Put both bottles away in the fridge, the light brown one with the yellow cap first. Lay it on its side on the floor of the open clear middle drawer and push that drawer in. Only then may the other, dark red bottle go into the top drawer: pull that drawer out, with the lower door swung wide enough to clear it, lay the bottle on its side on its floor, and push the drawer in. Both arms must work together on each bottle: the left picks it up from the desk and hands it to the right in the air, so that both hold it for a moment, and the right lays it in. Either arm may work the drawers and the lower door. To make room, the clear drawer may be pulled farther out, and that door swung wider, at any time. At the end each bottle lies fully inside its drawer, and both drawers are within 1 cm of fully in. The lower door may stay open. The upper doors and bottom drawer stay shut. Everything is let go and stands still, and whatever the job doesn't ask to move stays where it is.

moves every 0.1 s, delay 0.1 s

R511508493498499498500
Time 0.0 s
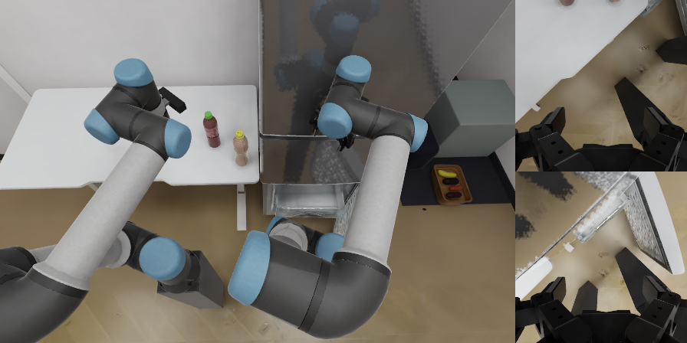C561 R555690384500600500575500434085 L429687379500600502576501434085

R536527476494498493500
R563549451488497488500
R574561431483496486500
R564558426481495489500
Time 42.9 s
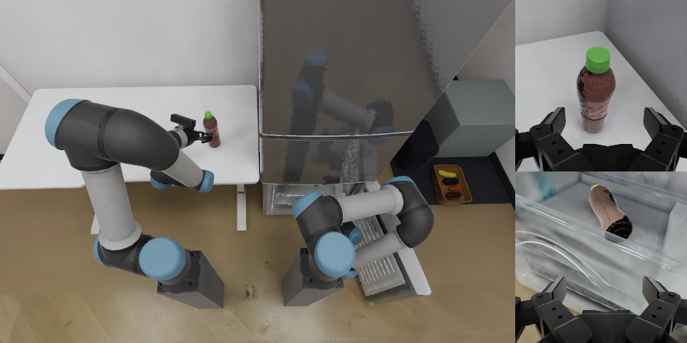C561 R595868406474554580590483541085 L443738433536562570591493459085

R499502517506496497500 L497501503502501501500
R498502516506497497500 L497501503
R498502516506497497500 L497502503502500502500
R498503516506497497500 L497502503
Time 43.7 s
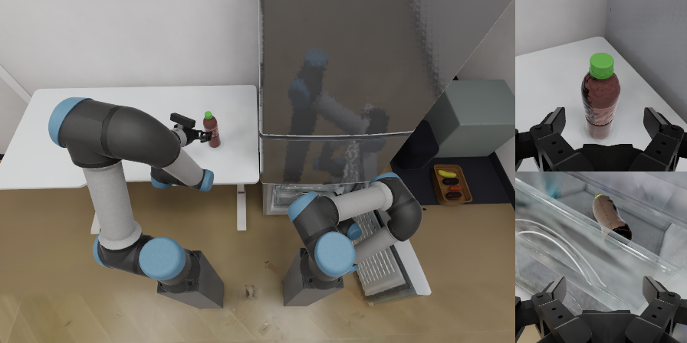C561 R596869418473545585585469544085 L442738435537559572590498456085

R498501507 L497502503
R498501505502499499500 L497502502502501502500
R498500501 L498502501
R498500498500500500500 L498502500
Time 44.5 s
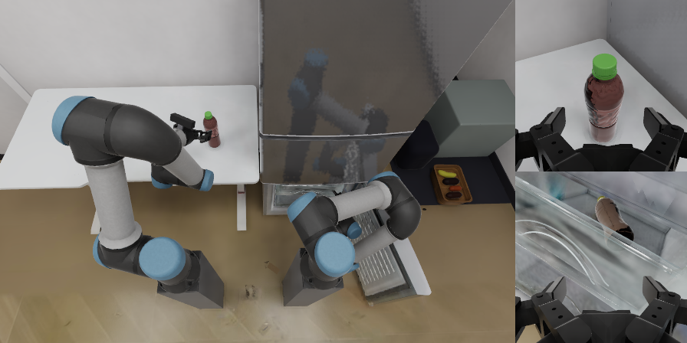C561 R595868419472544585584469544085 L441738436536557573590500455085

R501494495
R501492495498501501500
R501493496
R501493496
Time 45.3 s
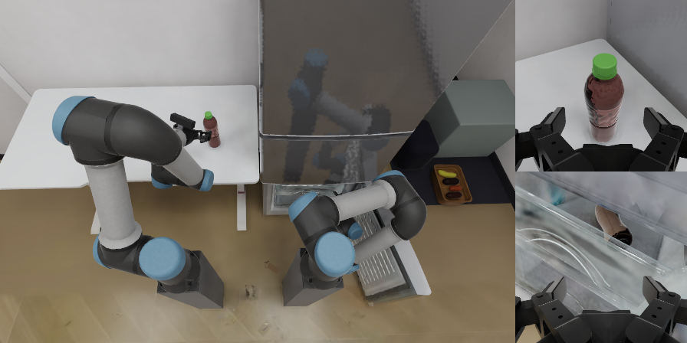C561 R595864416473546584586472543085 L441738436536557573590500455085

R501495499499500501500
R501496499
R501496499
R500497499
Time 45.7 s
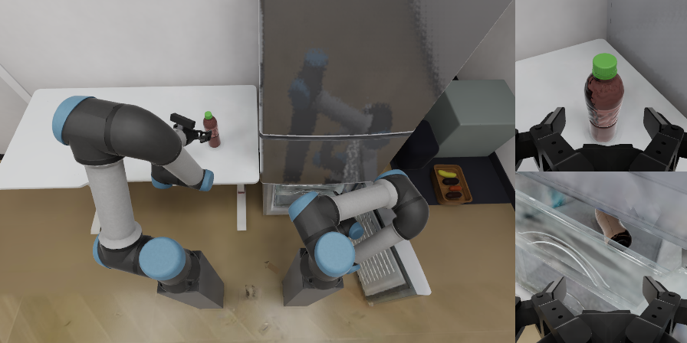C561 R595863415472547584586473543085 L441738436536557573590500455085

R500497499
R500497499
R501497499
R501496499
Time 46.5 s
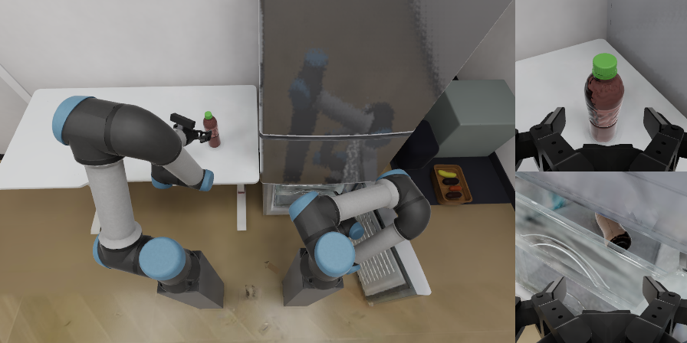C561 R595861414473548584586474543085 L441738436536557573590500455085

R500496499
R500497500
R501498500
hold
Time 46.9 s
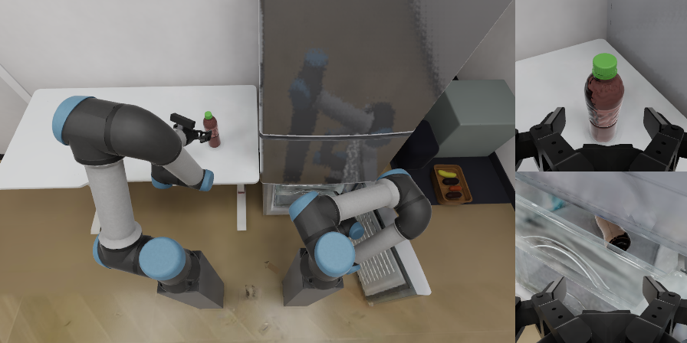C561 R595860414473548584586474543085 L441738436536557573590500455085

hold
hold
hold
R502496503502499497500
R507486509509495487500
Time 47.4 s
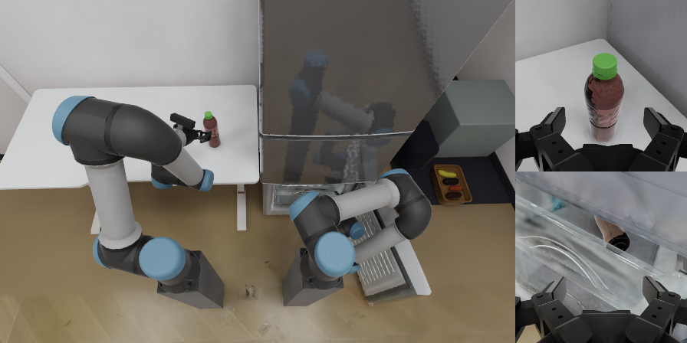C561 R595860414473548584586473543085 L441738436536557573590500455085

R513473517518491474500
R515460523527487462500
R511453524531485456500
R503451520531483453500
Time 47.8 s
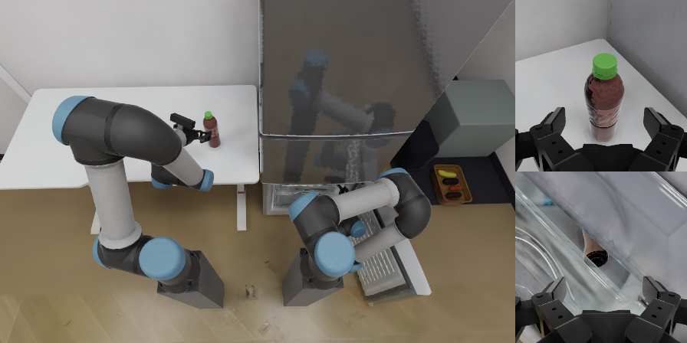C561 R600849420478537590566437542085 L441738436536557573590500455085

R496456514528485455500
R492465509524488463500
R492478505516492476500
R495491502507496489500
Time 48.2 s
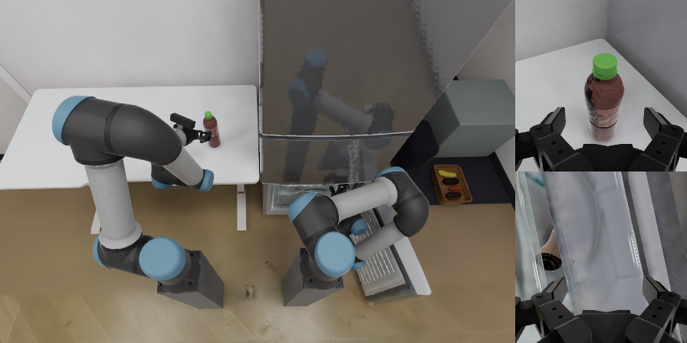C561 R599834425477519595516404523085 L441738436536557573590500455085

R497499500501499497500
hold
hold
hold
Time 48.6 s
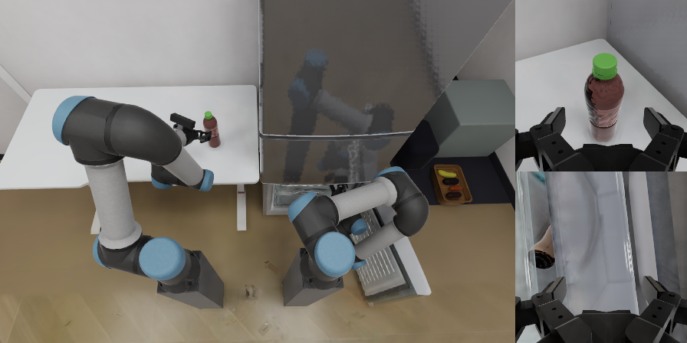C561 R599833425476518595509403520085 L441738436536557573590500455085

hold
L506510516
L519532543
L525543553
L519531534
L507509510
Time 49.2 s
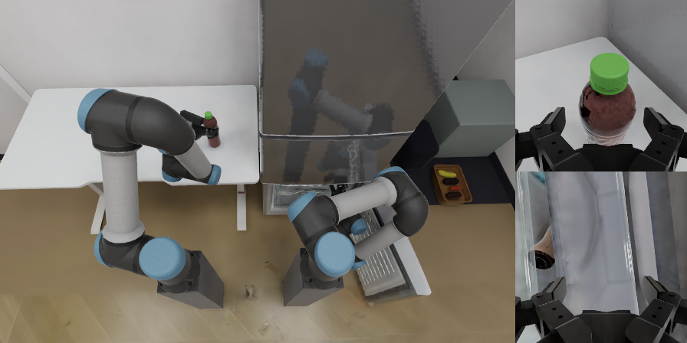C561 R598833425476518595509403520085 L447749449536558573590501456085

L502499500
L502498501
L502498501
L502498501
L502499500
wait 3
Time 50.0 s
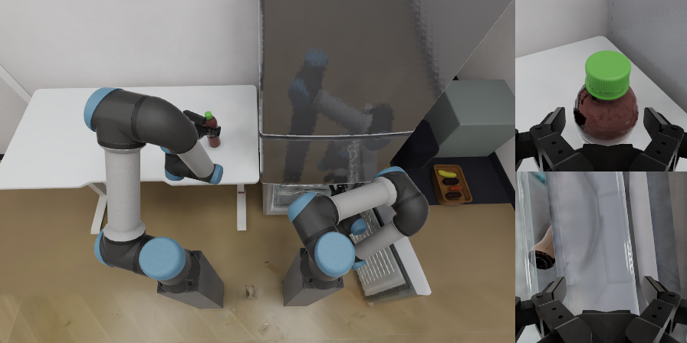C561 R598833425476518595509403520085 L448750450536558573590500456085

hold
R500500506 L500499500500500500460
R500500512 L500499500500500500460
R499500516 L500500500500500500460
R499500515 L500500500500500500460
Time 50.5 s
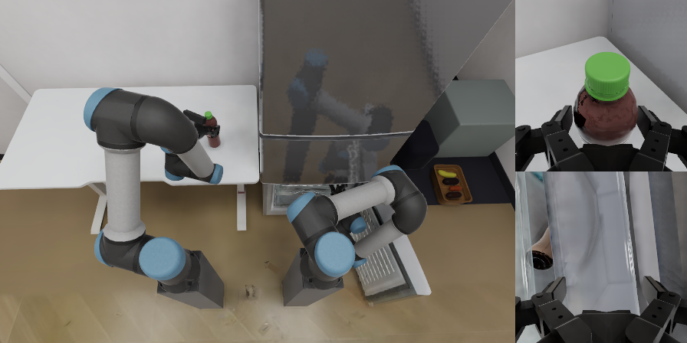C561 R598833428476518595509403520085 L448750450536557573590500456064

R500500512 L500500500500500500460
R501500511 L500501500500500500460
R501500508 L500497500500500500460
R501500506 L500493500
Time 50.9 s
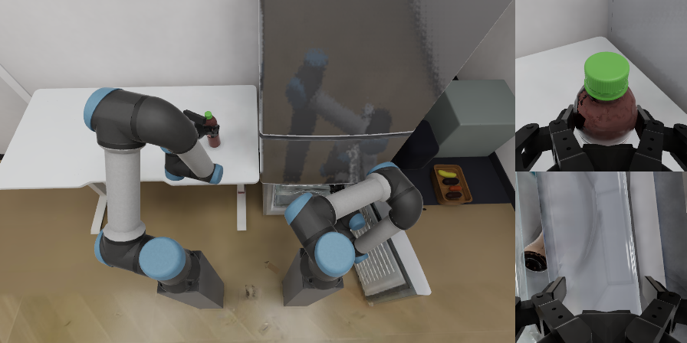C561 R598833432476518595509403520085 L448750450536557573590500456059

R501500503 L500488500
R501501502 L500485500
L501486496498499498490
R501501501 L502488492495498497490
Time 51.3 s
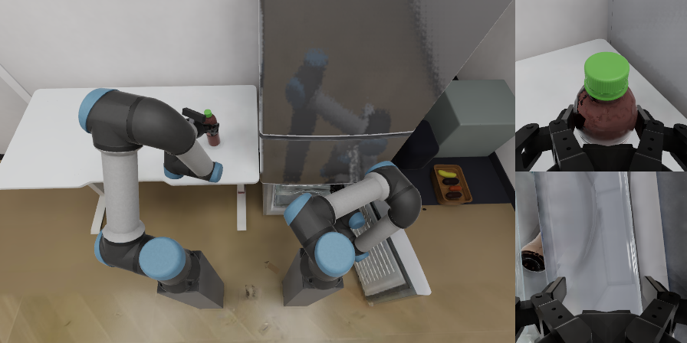C561 R598834433476518595509403520085 L448746450536558573590500456059

R501501500 L504492488492496495490
R501502500 L505493486491496495490
R501502500 L505495485491495494490
R501502500 L505494484491496495490
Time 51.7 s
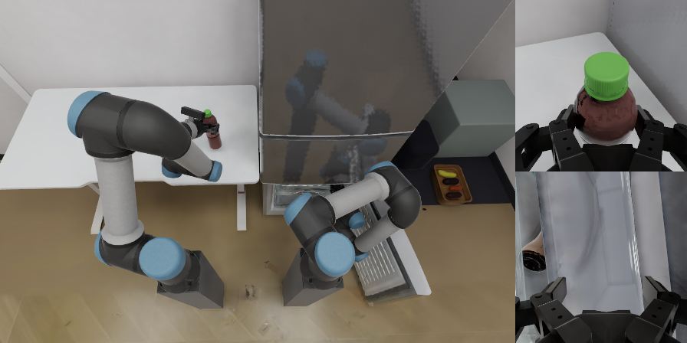C561 R598834433476518595509402520085 L450744446536563569591491460059

R501502499 L505495485491496495490
R501502499 L506495485491496495490
R501502498 L505495485491496494490
R501502497498500500500 L506495484492496495490
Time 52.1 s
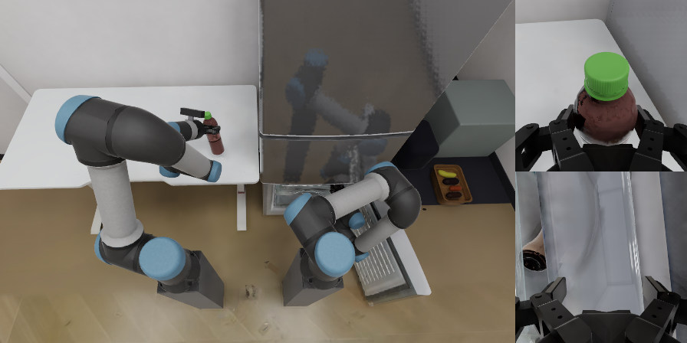C561 R598834433476517595509402520085 L451743440536569562592481467060

R501502493497501499500 L505495484492496495490
R502502491496502499500 L505496484492496495490
R502502488496502499500 L505496484491496495490
R502502487495502499500 L505496484492496495490
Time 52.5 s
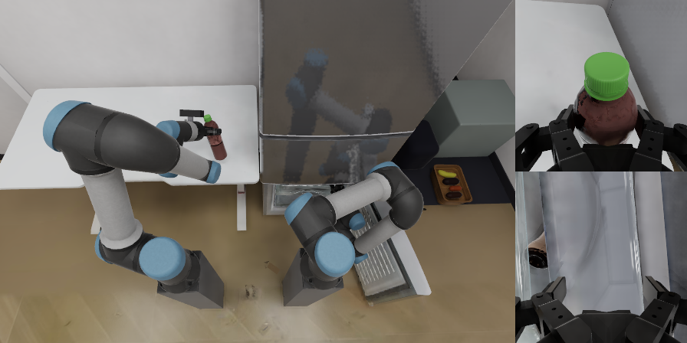C561 R598834431477520595507403522085 L453742434538574556593473474060

R502502484493502499500 L506497484492496495490
R502502483492503500500 L505497484492496495490
R501501483492503501500 L506497484492496495490
R501501483493503501500 L505497484492496495490
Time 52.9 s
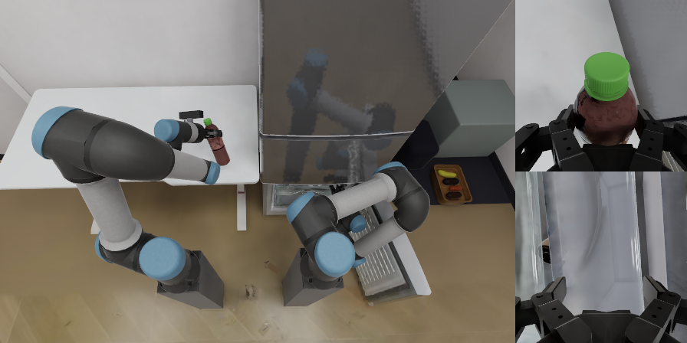C561 R599834426479527594506405529085 L454741429539577550592465482060

R501501483492502502500 L506497484492496495490
R501501482492502503500 L505497484492497496490
R500501483492502504500 L506497484492497496490
R500501483492503504500 L505498484492497495490
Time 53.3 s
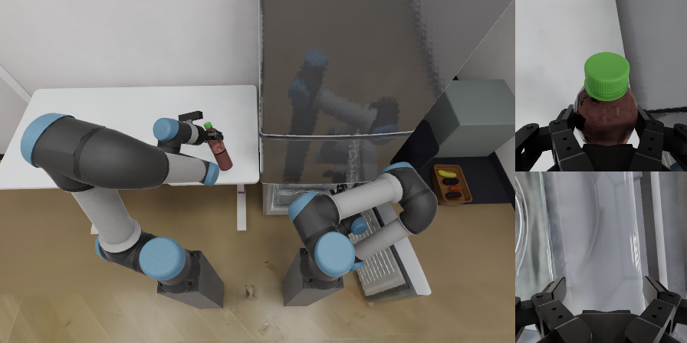C561 R598834419481536591510408538085 L456741422541581543591459492060

R500500483491503505500 L506498484492496495490
R500500482491503505500 L505498484493496495490
R500500482491503506500 L505498484493496496490
R500500482492503506500 L505499484493496496490
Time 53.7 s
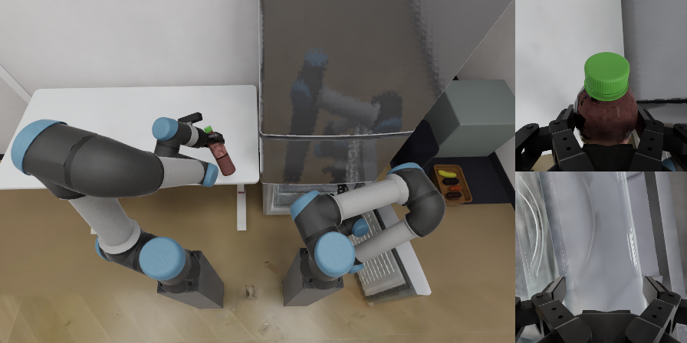C561 R598833414481542589515412545085 L457740417543582537589454499060

R499500482491503507500 L505499484492497496490
R499500482491503507500 L505499484493497495490
R499500482491503507500 L505498484493497495490
R500499482491503507500 L505499484493496495490
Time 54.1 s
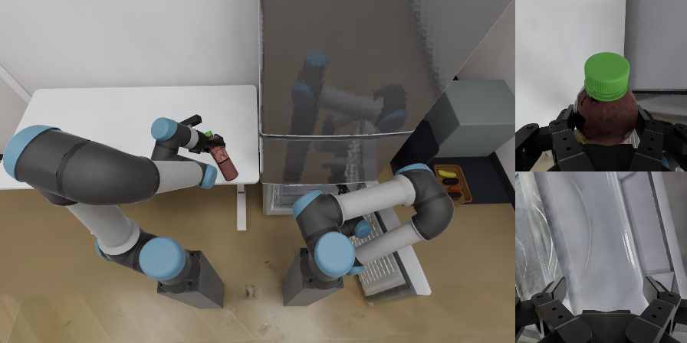C561 R597833408480549585524418552085 L459740411546583531586450508060

R499499482491503507500 L505499484492496496490
R499499482491503508500 L506499484493497496490
R500499482491503508500 L506499484493497496490
R500499482491503508500 L505499484493497496490
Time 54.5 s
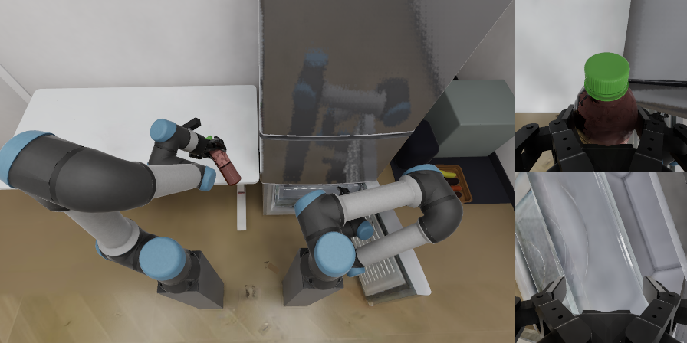C561 R596832402478554581532426559085 L461740405548584525583447517060

R500499482491503507500 L505500483493497496490
R500499482491504507500 L505499483493497496490
R500499482491504508500 L506500483493497495490
R500498481491503508500 L506499484493496496490
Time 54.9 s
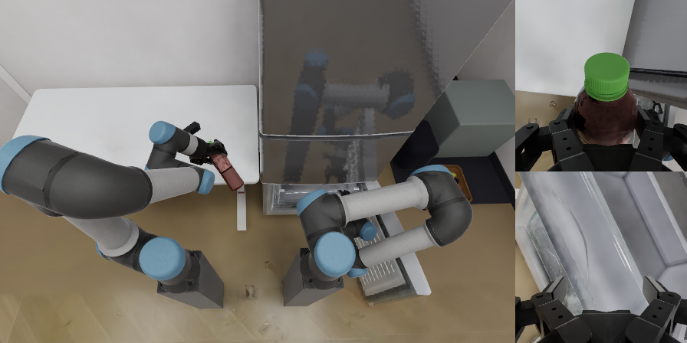C561 R596830397476560577541435564085 L462740399551584519580445525060

R500498481491503508500 L505500484493497496490
R500498481490503507500 L505500484493497496490
R500499482491503507500 L505500485494497496490
R501498482491502506500 L504500486494497496490
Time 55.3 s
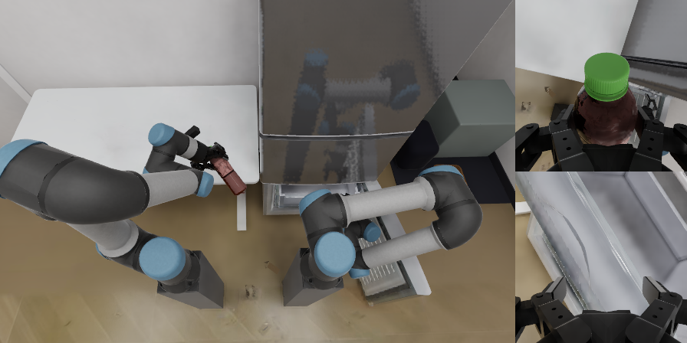C561 R595829391473565571549446568085 L464741394554583514576444533060

R501498481492502506500 L504499488495497497490
R501497482491502506500 L503500489495498497490
R501498482492501506500 L503500490496498498490
R502497482492501505500 L503500490496498497490
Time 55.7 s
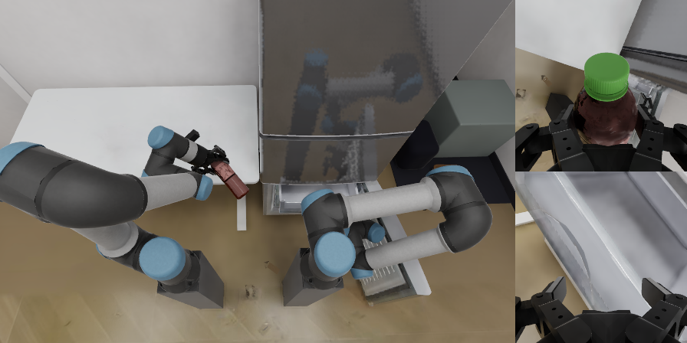C561 R594828384468569565555458572085 L465741389557582510573444540060

R502497482493500504500 L503500491497498498490
R502497482493500504500 L503500492497498498490
R502497482494499504500 L502499493498499498490
R503497482494499503500 L502499494497499498490
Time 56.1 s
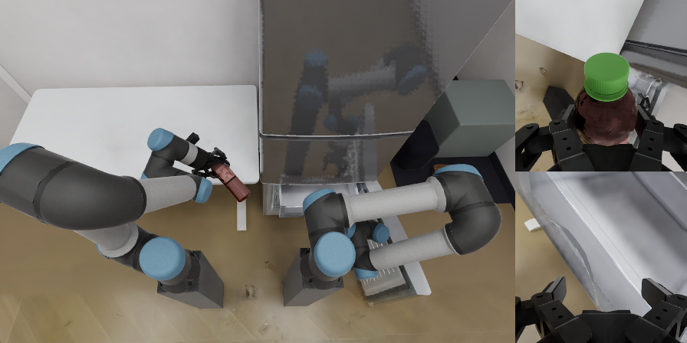C561 R594828378464572560557466575085 L466741386558581508571445543060

R503497482494498502500 L502499494498499498490
R503497483494498502500 L502500495498499499490
R503497482495497502500 L501499495498499498490
R504498483496496501500 L501499496
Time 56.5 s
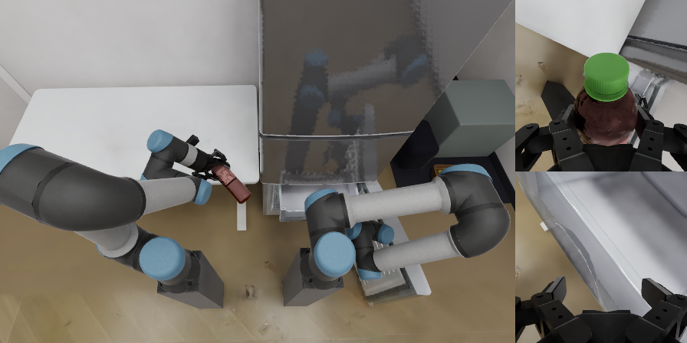C561 R595827372460575553556474579085 L466741384559580506570445546060

R504498482497495501500 L501499495
R504499483497495500500 L502500496499499499490
R503499488498497500500 L501499497
R503499491499497500500 L501499498
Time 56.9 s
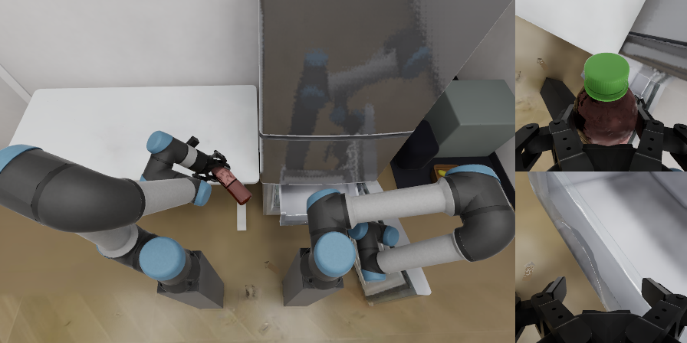C561 R595827367456576548551477583085 L467741383560580505569445547060

R504499491499497500500 L501500497499500499490
R504499491499497500500 L501500496498499499490
R503500493499498499500 L502500496
R503497497 L501500496498499499490
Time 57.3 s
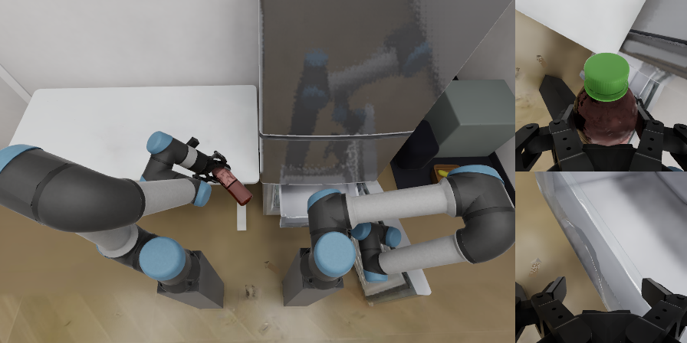C561 R595826364454576546548478585085 L467741382561579504568445549060

R503495498 L501500496
R502492499 L501500496498499499490
R501491499 L501500497
R501490500 L501500497
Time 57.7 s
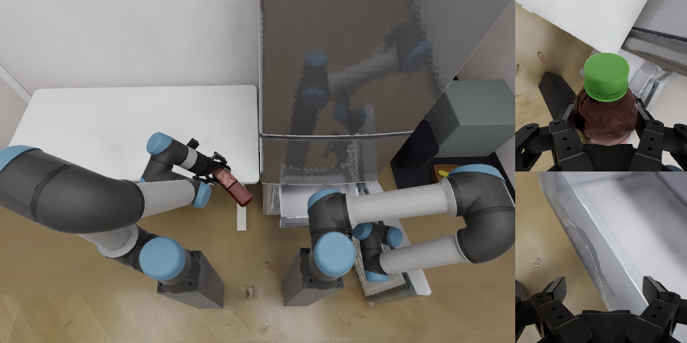C561 R596825363454577545547478585085 L467742380561579503567446551060

R501492500 L501499498
R501493500
R500493500
R500493500
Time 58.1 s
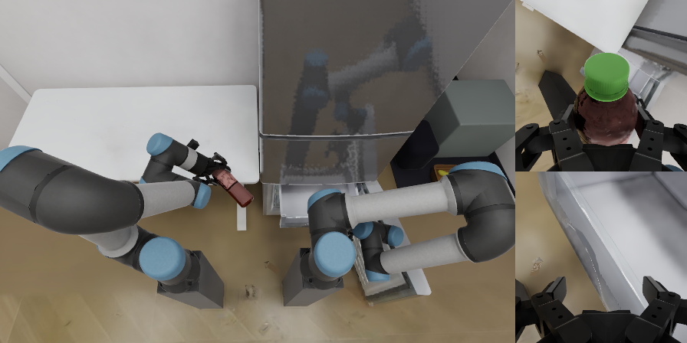C561 R596822363454577545547478585085 L467742380561579503567446551060

R500493500
R500494500
R500494500
R500495500
